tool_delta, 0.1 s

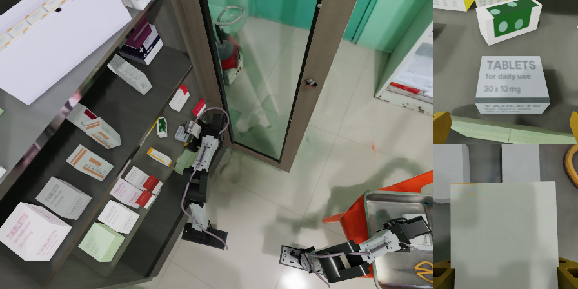R 580 1171 52, 50 87 -2, -7 2 -100, 58. L -271 1117 516, -81 49 32, 36 -2 93, 93. Camera 1273, -12 92 38, 99 13 0

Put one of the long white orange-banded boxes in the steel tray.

R476501532498497499459 L495497531506504506501
